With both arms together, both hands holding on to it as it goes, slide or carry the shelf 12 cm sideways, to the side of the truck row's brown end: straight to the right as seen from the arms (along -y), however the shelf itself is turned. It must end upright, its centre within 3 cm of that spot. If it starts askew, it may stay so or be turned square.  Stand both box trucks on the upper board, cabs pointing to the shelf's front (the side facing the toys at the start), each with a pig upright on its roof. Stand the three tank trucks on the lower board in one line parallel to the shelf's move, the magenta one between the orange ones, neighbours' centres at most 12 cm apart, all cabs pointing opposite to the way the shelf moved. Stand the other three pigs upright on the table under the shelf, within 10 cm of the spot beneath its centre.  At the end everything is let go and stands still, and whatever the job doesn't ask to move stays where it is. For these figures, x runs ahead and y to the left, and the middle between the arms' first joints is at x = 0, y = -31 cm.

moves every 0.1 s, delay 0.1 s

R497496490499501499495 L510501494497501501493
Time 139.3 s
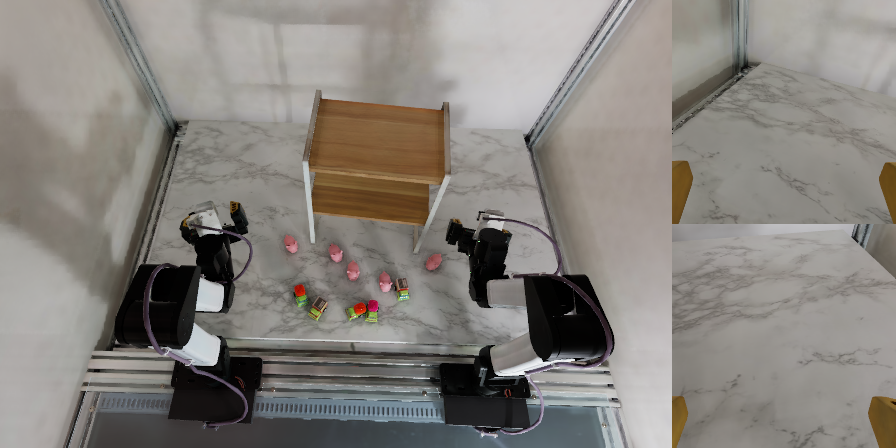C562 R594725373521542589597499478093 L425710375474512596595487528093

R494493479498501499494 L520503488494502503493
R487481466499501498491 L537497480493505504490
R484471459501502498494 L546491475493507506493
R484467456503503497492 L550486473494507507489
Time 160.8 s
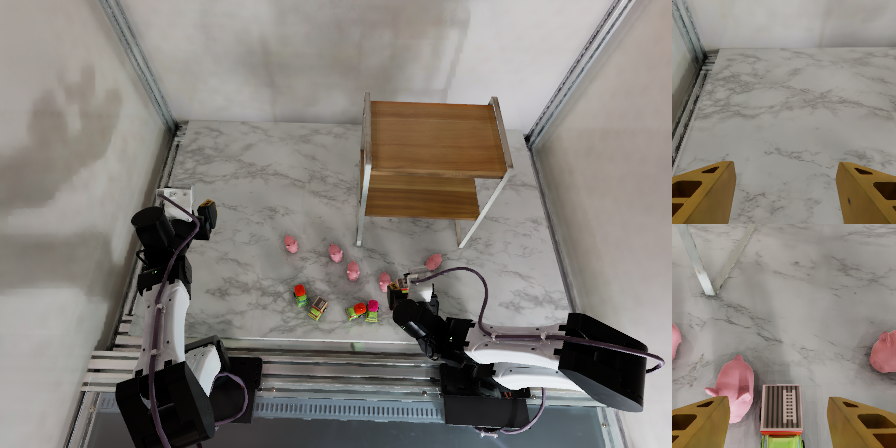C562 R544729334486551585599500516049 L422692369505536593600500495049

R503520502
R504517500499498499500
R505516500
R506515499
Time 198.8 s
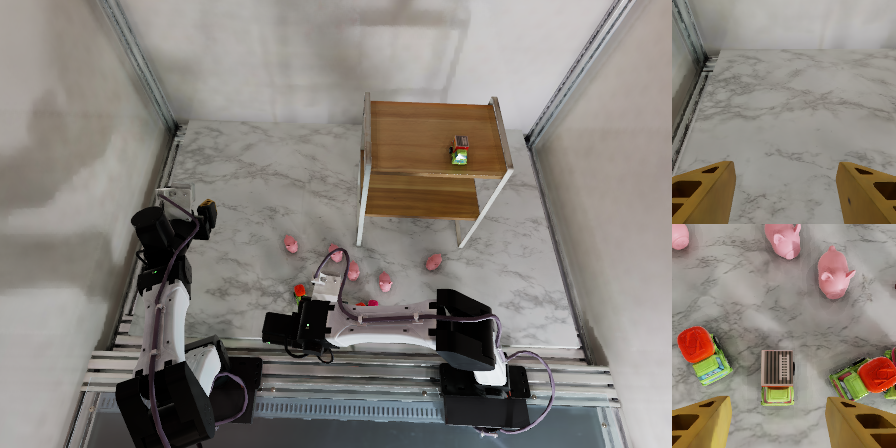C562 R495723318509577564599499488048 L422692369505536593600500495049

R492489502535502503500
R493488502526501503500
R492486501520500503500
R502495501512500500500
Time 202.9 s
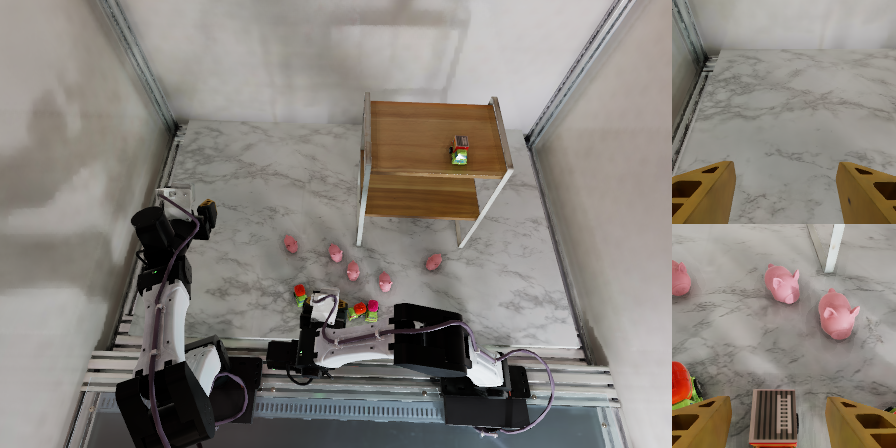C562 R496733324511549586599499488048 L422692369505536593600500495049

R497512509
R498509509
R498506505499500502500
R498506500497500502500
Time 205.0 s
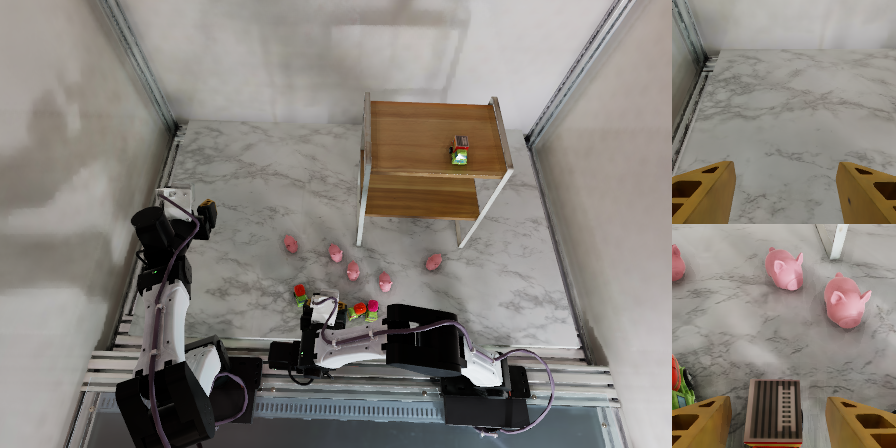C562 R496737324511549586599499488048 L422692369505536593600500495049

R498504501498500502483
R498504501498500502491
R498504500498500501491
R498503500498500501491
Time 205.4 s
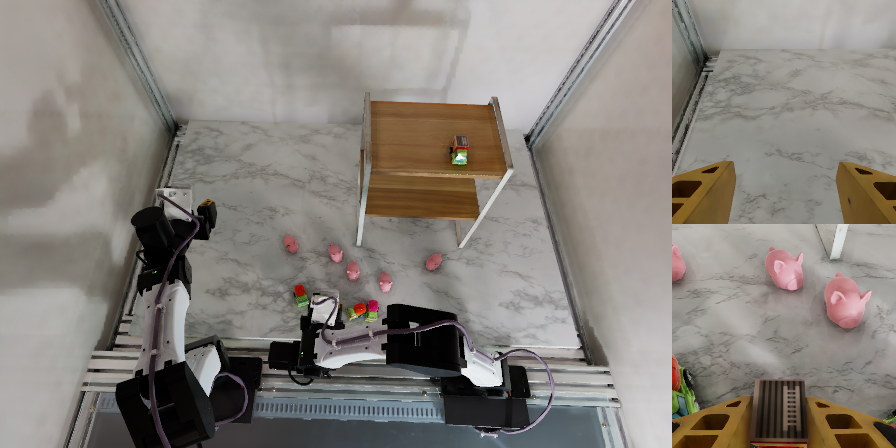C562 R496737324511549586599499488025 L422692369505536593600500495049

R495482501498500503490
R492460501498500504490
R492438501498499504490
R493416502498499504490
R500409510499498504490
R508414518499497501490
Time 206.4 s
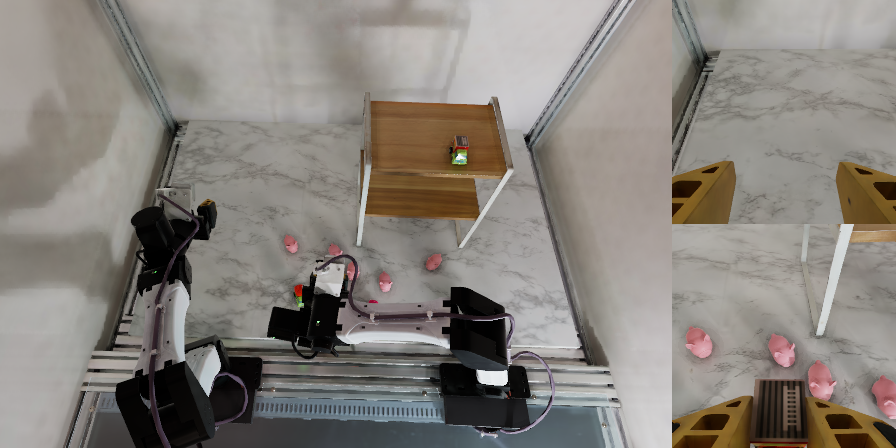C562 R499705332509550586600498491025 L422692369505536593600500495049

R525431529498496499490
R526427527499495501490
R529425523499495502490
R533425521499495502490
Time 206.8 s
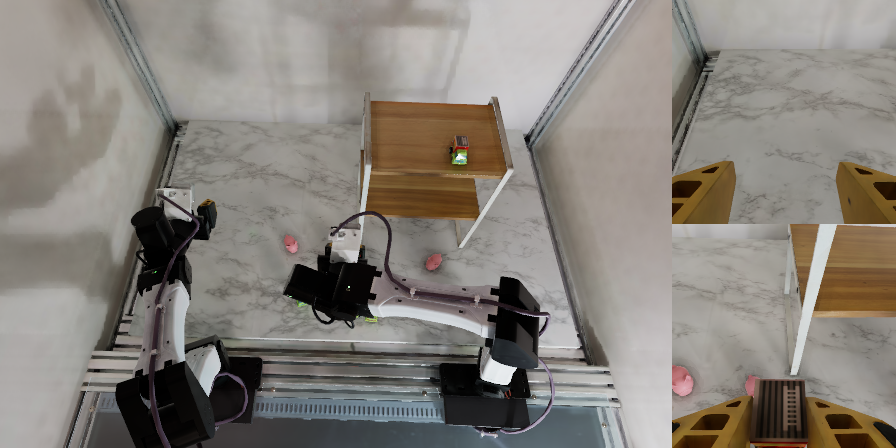C562 R508689342510551585600494492025 L422692369505536593600500495049

R537426517499495503490
R541428513499495503490
R544431509499495503490
R546431507500495503490
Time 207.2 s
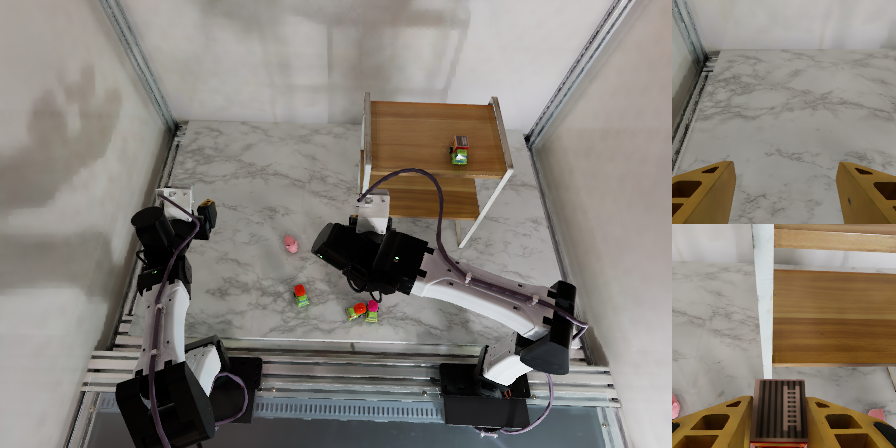C562 R518673347509552585600493494025 L422692369505536593600500495049

R546427506501494505490
R547423505501493508490
R534433515503493510490
R521445525504493511490
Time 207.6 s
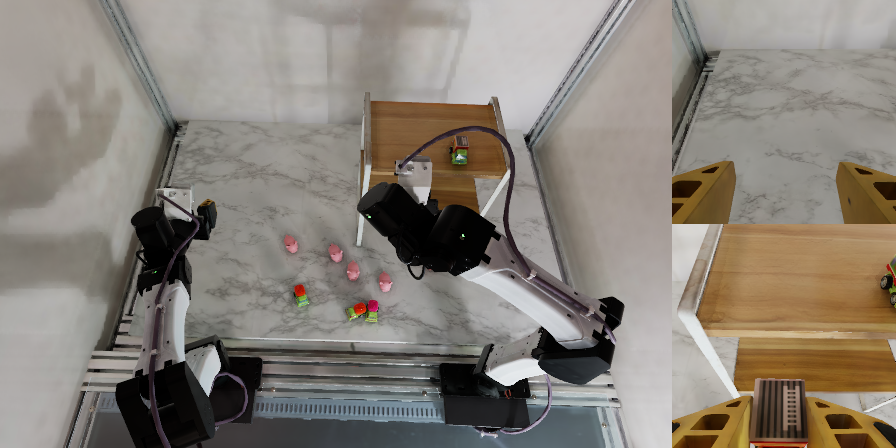C562 R534651352506552585600496496025 L422692369505536593600500495049

R509465525504494509490
R499474523504495509490
R494487513504497506490
R495495506503498503490
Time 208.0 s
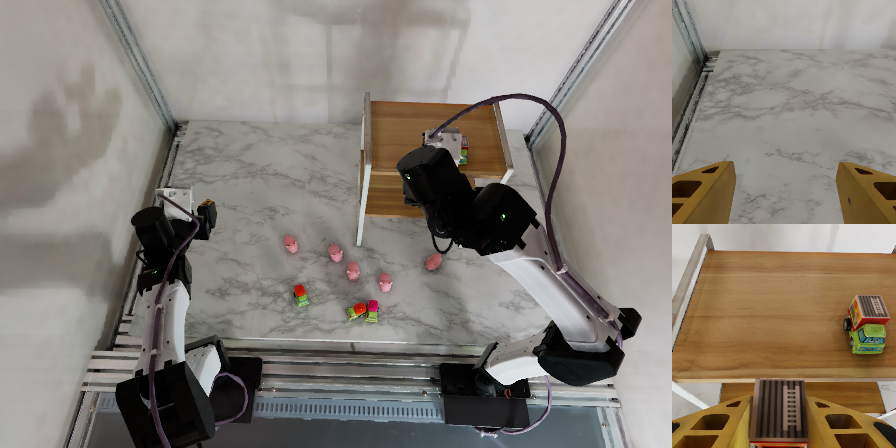C562 R541645358505553585600497496025 L422692369505536593600500495049

R497492502503499504490
R497490502504499504490
R497486502505499506490
R497486502505499506490
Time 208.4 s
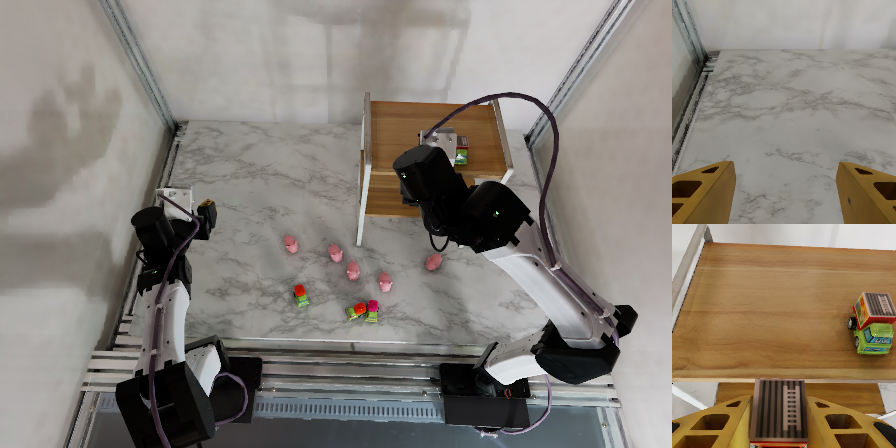C562 R540647359506554584600495497025 L422692369505536593600500495049

R498486503505499506490
R498486503505499506490
R498486502505499506490
R497486502505499506490
R497486502505499506490
R497486502505500506490
R497485502505500506490
R498486503505500506490
R499486503505500506490
R499485503505500506490
R498485503505500506490
R498485503505500506490
R498485503505500506490
R493479515506497509490
R488472528508494512490
R488473543508494512490
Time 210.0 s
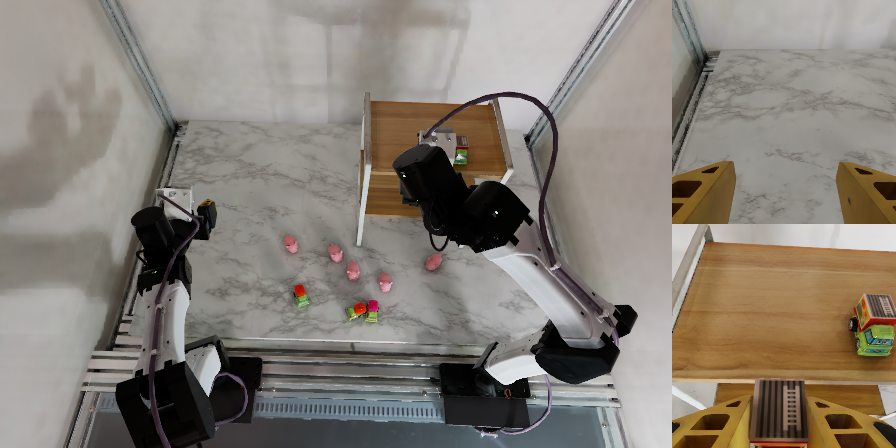C562 R540646360505554584600495497025 L422692369505536593600500495049

R489476552508493511490
R491482555508494509490
R492485554509494508490
R494490536508495507490
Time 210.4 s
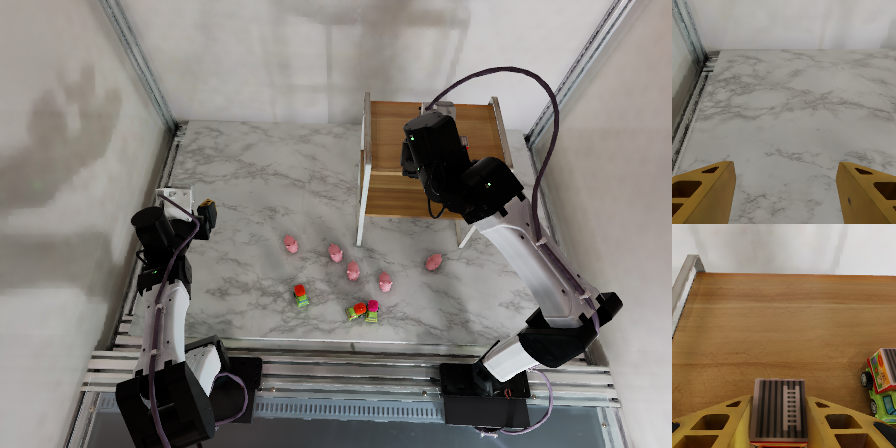C562 R541647375504554584600497497025 L422692369505536593600500495049

R497493519508497507490
R497493507508497507490
R497495502507497506490
R499484500508497508490
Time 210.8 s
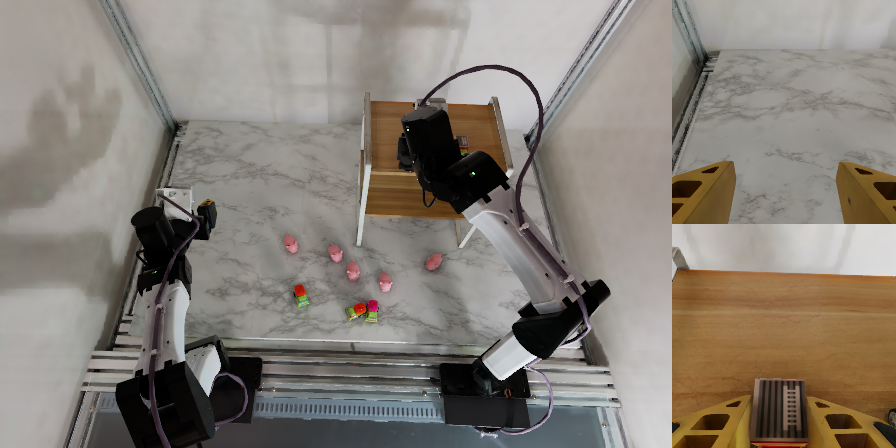C562 R541653382504554584600496497025 L422692369505536593600500495049

R500486498506497506490
R500492499503498504490
R499497499501498502490
R499497499
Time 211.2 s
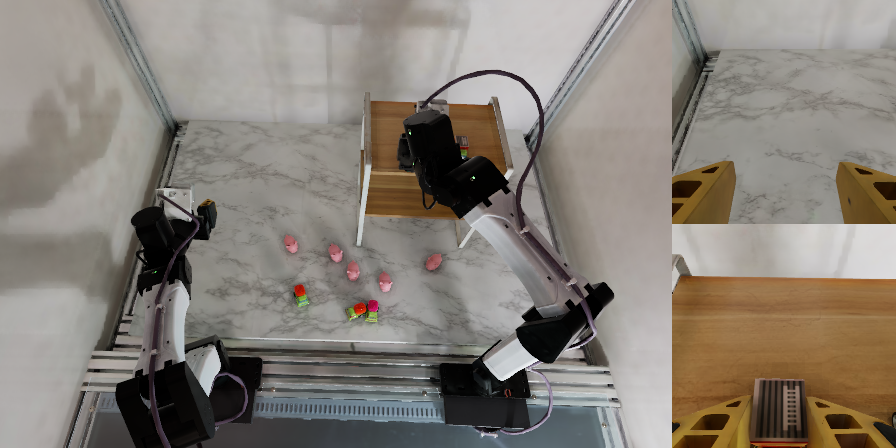C562 R541653382503552586600498497025 L422692369505536593600500495049

R500497499
R500497499
R500497499
R500497499
R500497499
R500497499
R499497499
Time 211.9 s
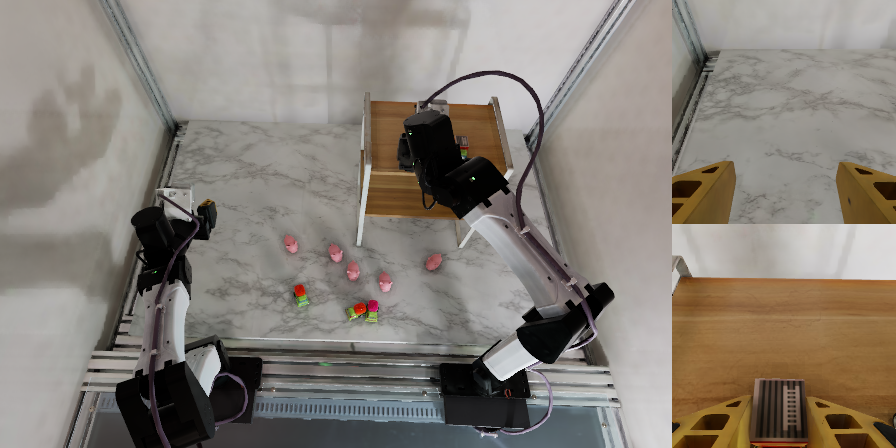C562 R541653383503551586600498498025 L422692369505536593600500495049

R499497499
R499497499
R499497498
R500497499
R500497499
R500497499
R499497498
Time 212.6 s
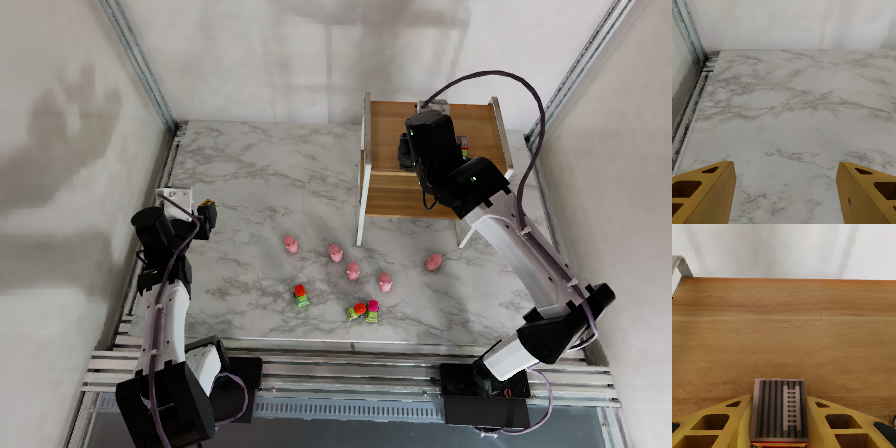C562 R541653383502551586600499498025 L422692369505536593600500495049

R499497498
R500497499501500501530
R500497499501500501530
R500496499501500501519
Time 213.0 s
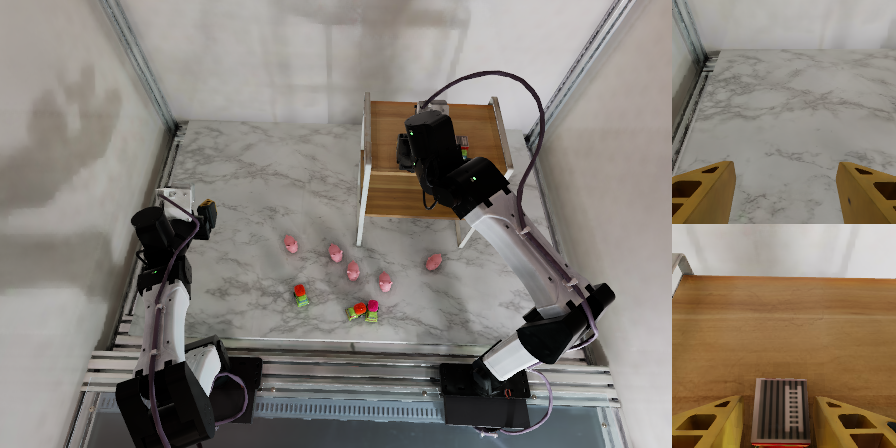C562 R541654383502552585600499499044 L422692369505536593600500495049

R500492499
R501492499
R501492499
R501491499
R501491499
R501491499
R501491499
R501491499
R501491499
R501491500
R501491500
R501491500
R501491499
R501491500
R501492499
R501491499
R504485487501502501500
R507479474500503500500
R509472453502505501500
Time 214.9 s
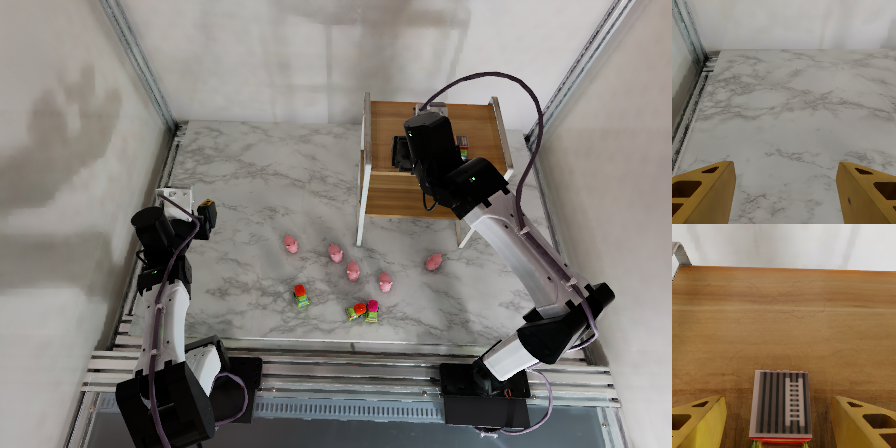C562 R541655381502554584600497499053 L422692369505536593600500495049

R509466437504506502500
R509475429506507504500
R513489431506509505500
R519523454505516504500
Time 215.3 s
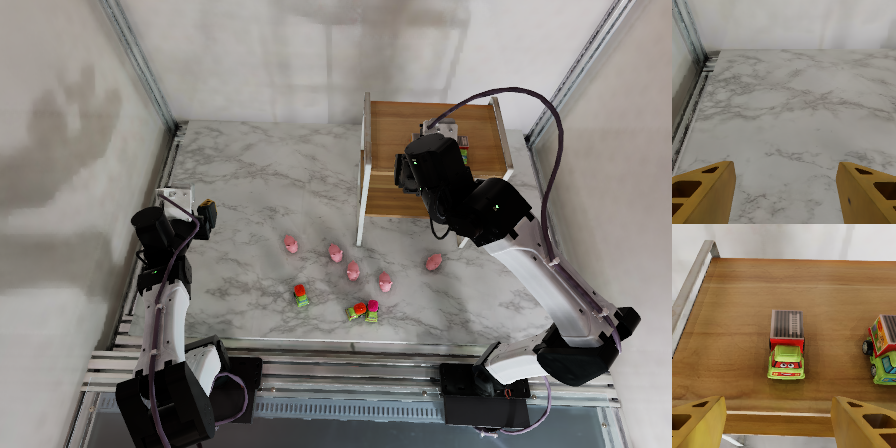C562 R540647362499551586600501500053 L422692369505536593600500495049

R521550476503522503500
R522567493503526501500
R519567500505526503500
R517560500508524505500
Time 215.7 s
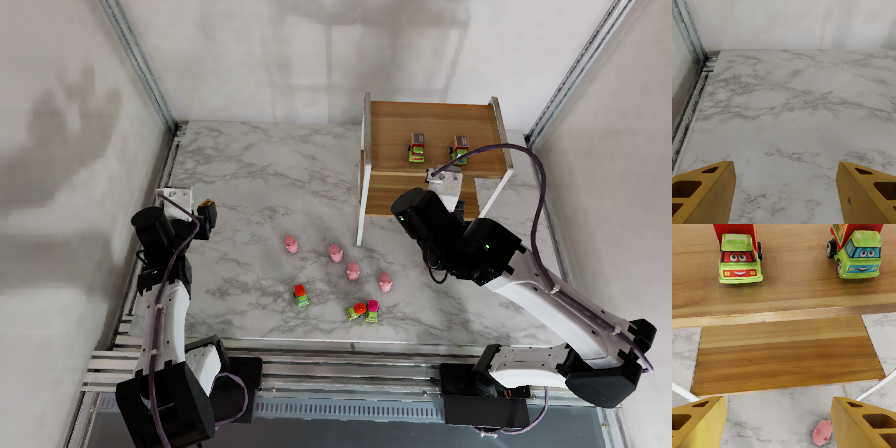C562 R545661352511553584599499487053 L422692369505536593600500495049

R517556500510524507500
R517555500511524507506
R516558501511524506506
R515563501509523504500
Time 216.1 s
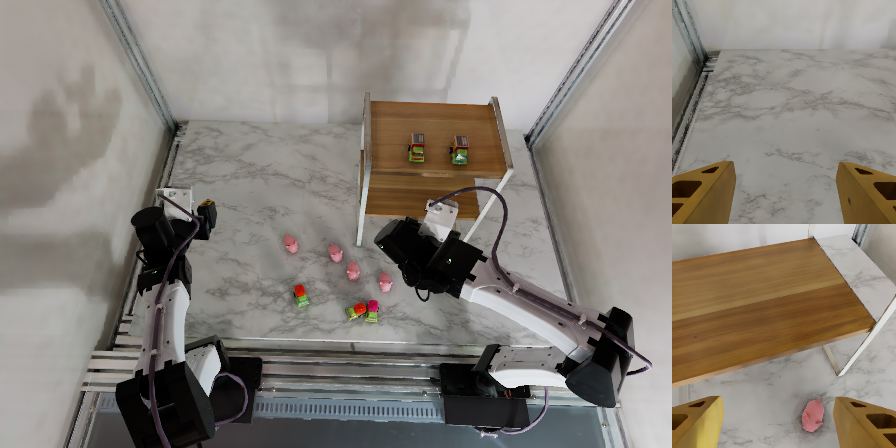C562 R553687350531553579593499464057 L422692369505536593600500495049

R515566501509523503500
R517565500509523503500
R518565500509522502500
R518556500508519500500
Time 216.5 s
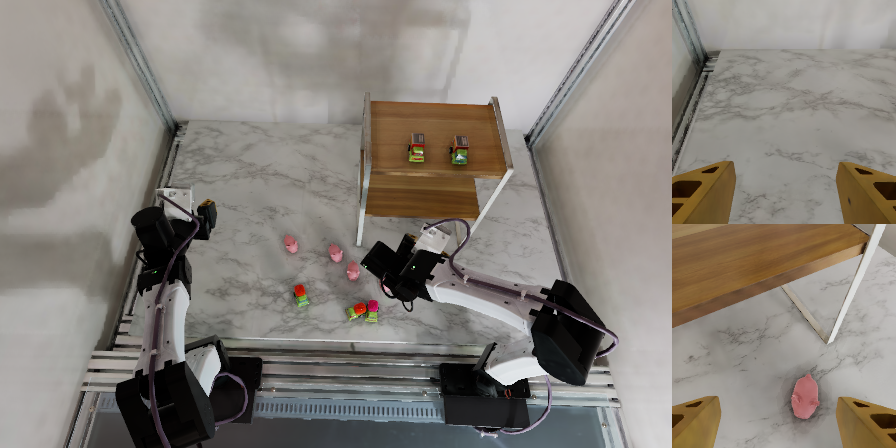C562 R556711349546553571584500446059 L422692369505536593600500495049

R518548500507517498500
R515532501506512497500
R514523501505509495500
R512511500505505495500
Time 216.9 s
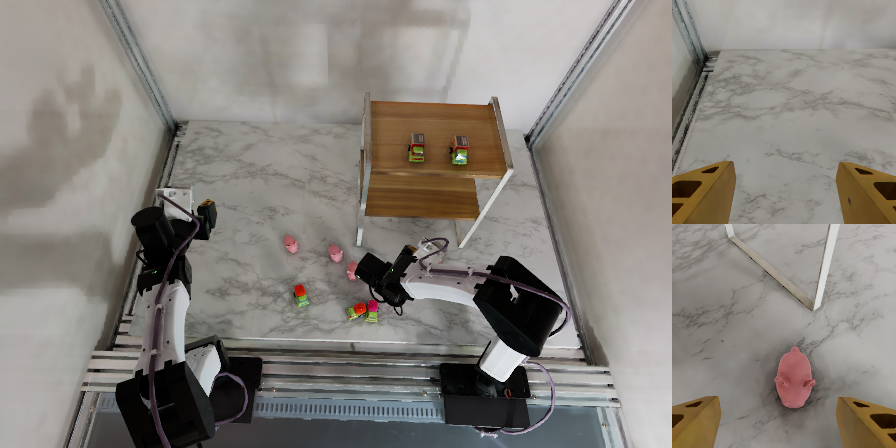C562 R559726348555553564576501435059 L422692369505536593600500495049

R510504500504503494500
R509500500504502494500
R509499500503501493500
R509499500503501493500
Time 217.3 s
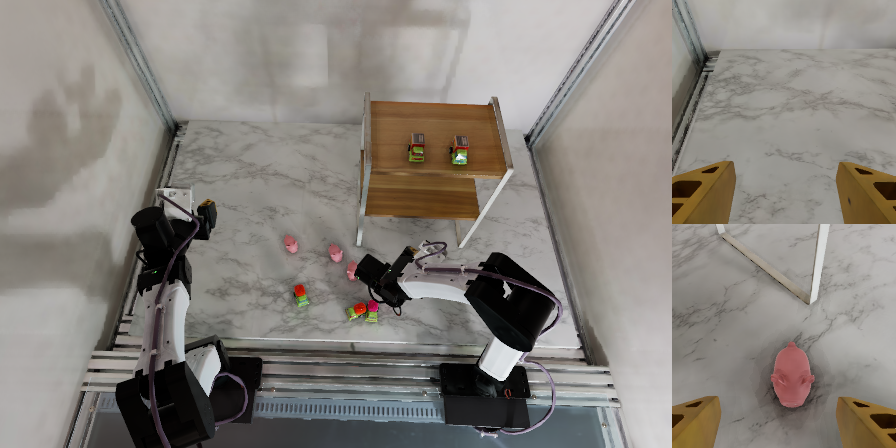C562 R560729348557553563573503432059 L422692369505536593600500495049

R509499500502501493500
R509499500502501492500
R509499500502501492500
R509499500502501492500
R509499500502501492500
R509499500502500492500
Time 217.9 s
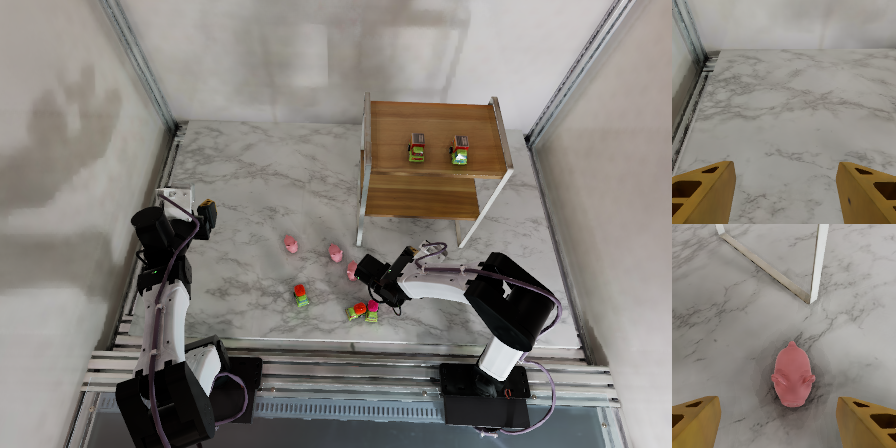C562 R560729348557552563573504431059 L422692369505536593600500495049

R508498500501500493500
R508497499501500494500
R507498499501500494500
R507498499501500494500
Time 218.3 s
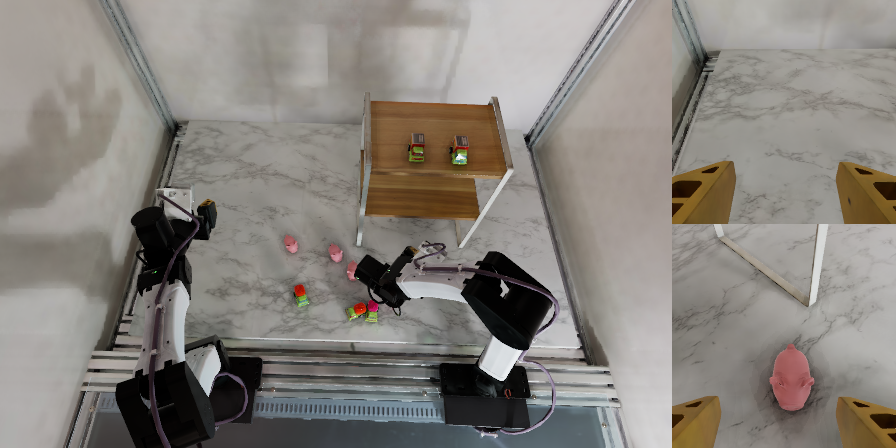C562 R561729348558551563573503431059 L422692369505536593600500495049

R507498499501500494500
R507498499501500494500
R507498499501500494500
R507499499500500495500
R507500498500500495500
R507500498499500495500
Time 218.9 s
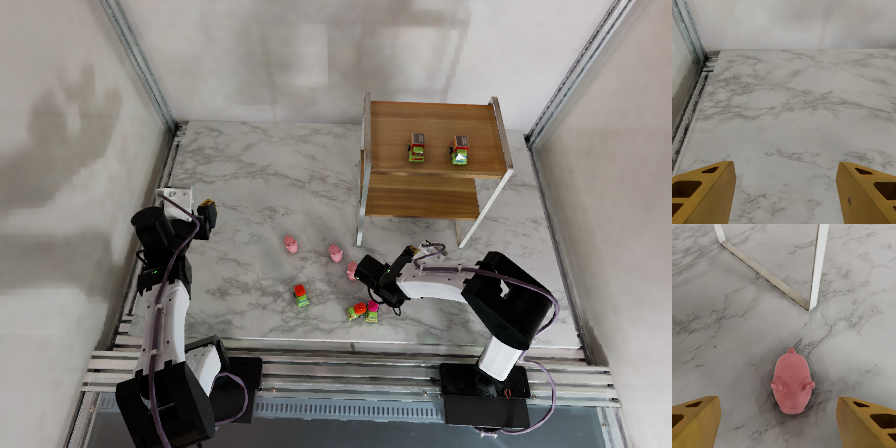C562 R561729348558550564573503431059 L422692369505536593600500495049

R506500498499500495500
R506500498500500496500
R506500498500500496500
R506500498500500496500
R505500499500500496500
R505499499500500496500
R504500499500500496500
R504500499499500496500
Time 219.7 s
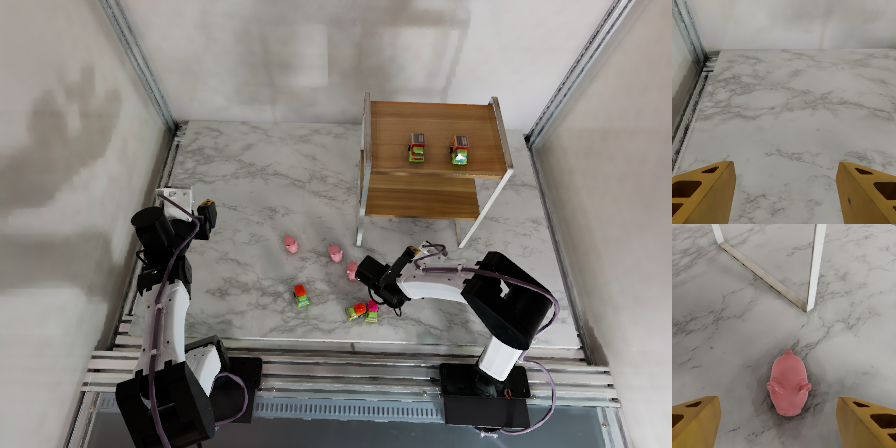C562 R561729348559549564573503431059 L422692369505536593600500495049

R504500499499500497500
R504500499499500497500
R504500499499500497500
R504500499499500497500
R504500499499500497500
R504500499499500497500
R503500499499500497500
R503500498499500497500
R502500498
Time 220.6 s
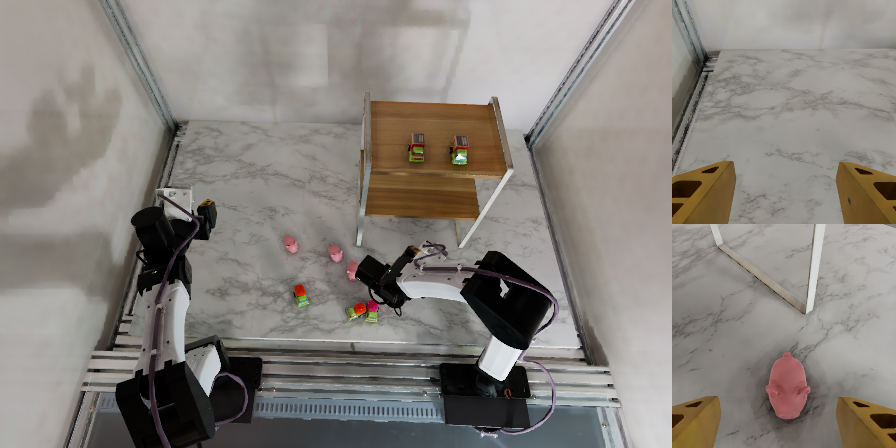C562 R562729349559549564572502431059 L422692369505536593600500495049

R502500498
R502500498
hold
hold
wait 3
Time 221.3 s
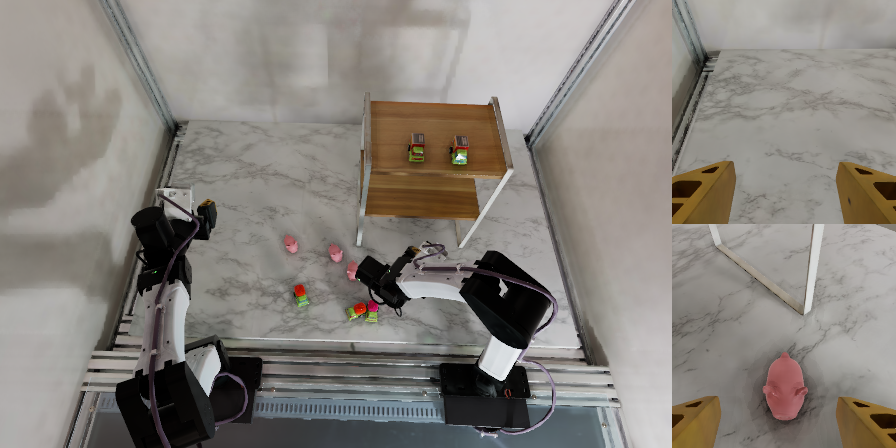C562 R562729348560548564573501431059 L422692369505536593600500495049

hold
hold
hold
hold
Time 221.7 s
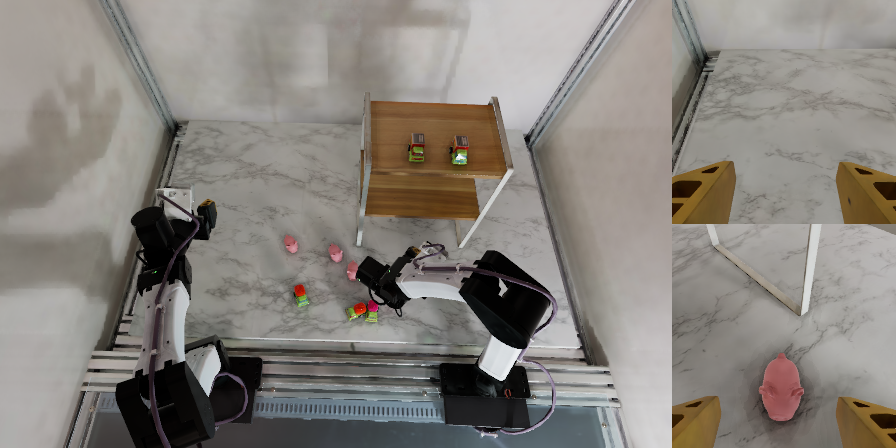C562 R563729348561548563572500431059 L422692369505536593600500495049

hold
R500503505
R501507510501499501500
R505511514
R506513518502499502500
R506515520502499503500
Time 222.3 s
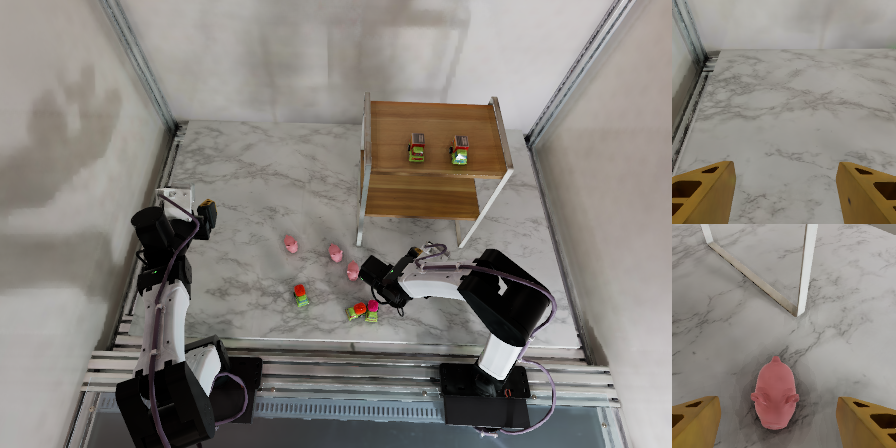C562 R565731349562548563572498431059 L422692369505536593600500495049

R504516521503498503500
R502516518503498503500
R500515516503498504500
R497512513503499504500
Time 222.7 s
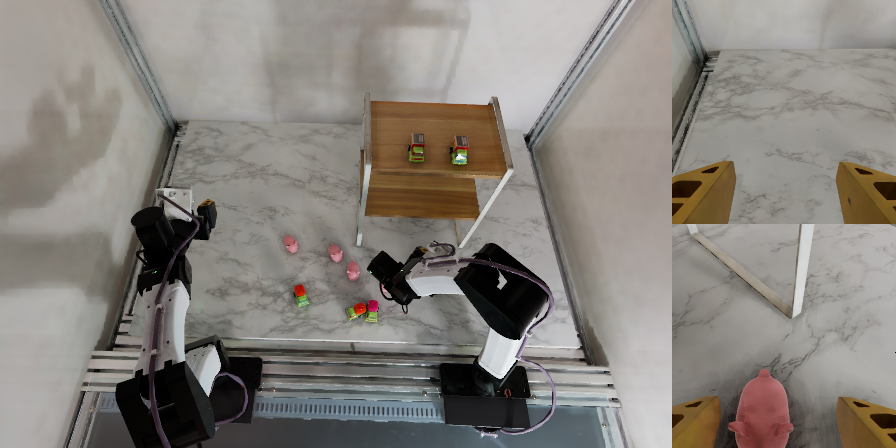C562 R570737352562548562572497430059 L422692369505536593600500495049

R496511512503499504500
R495510510503499504500
R496509508503499503500
R496507507503499503500
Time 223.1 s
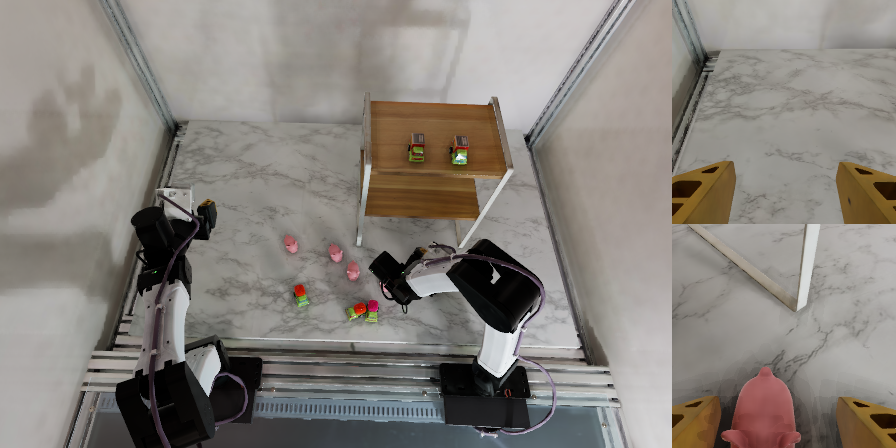C562 R570740353562548562572497430059 L422692369505536593600500495049

R496505507502500503500
R496502507502500503500
R496500507502500503500
R496500508503500503500
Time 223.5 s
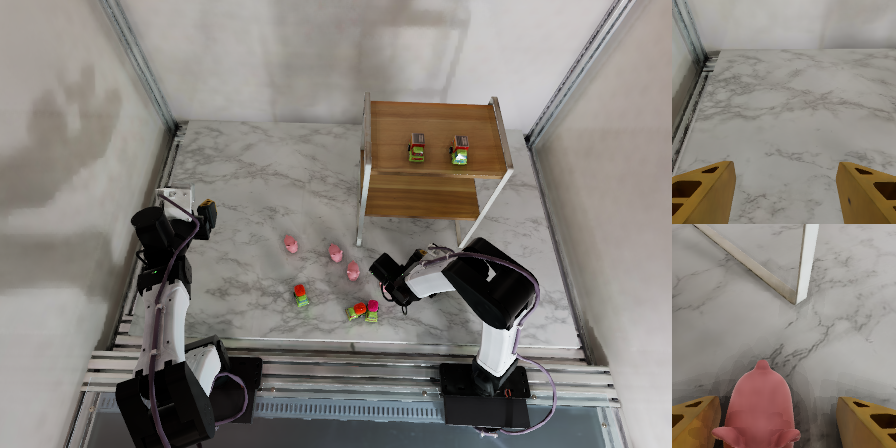C562 R571742353562548562572496431059 L422692369505536593600500495049

R496500507503500503500
R496500507503500503500
R495499507502500503500
R496499507502500503500
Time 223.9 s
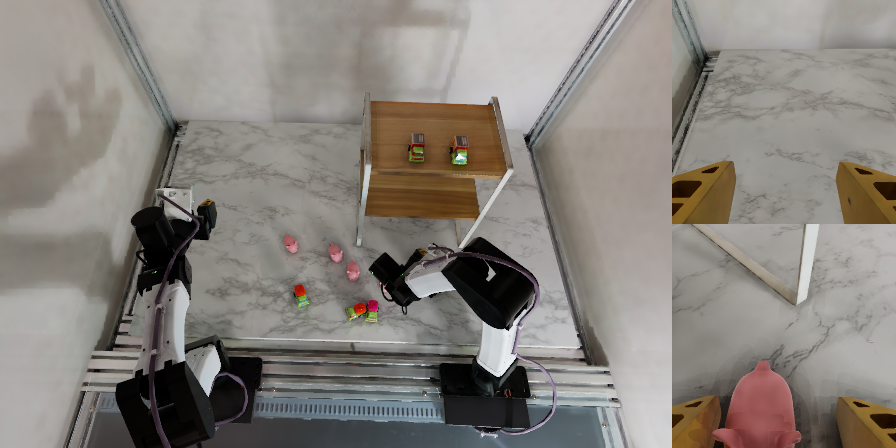C562 R571742353562547562572497430059 L422692369505536593600500495049

R496499507502499503500
R495500507502499503500
R495500507502500503500
R496500506502500503500
R496499506502500503500
R496499506502500503500
R496499506502500503500
R496500506502500503500
R496500506502500503500
R496499506502500503500
R496500506502500503460
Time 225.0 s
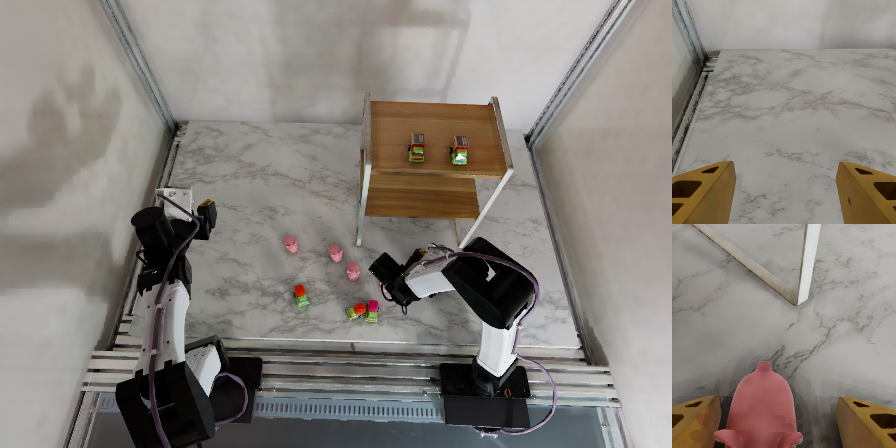C562 R571742353562547562572497431059 L422692369505536593600500495049

R496500506502500503460
R496499506502500503480
R496499506502500503500
R496499506502500503500
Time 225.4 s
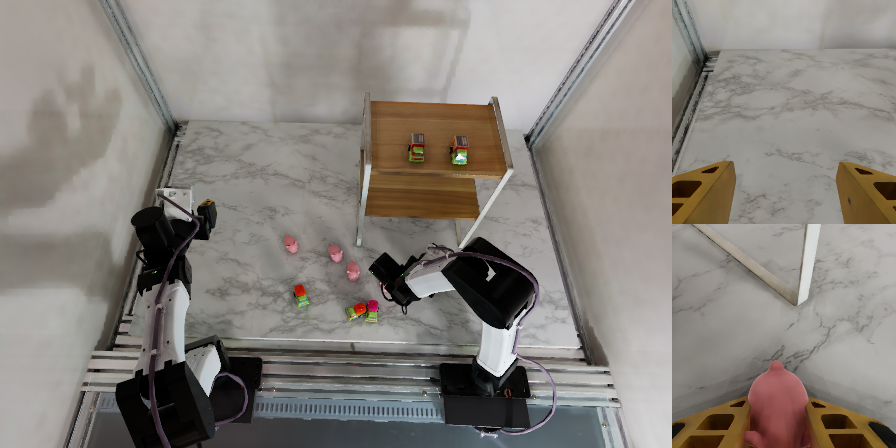C562 R571742353562547562572497431021 L422692369505536593600500495049

R496499506502500503500
R493479509502500504500
R491458511503500504500
R491433509502499504500
R492417506502499503500
R493417494499493500500
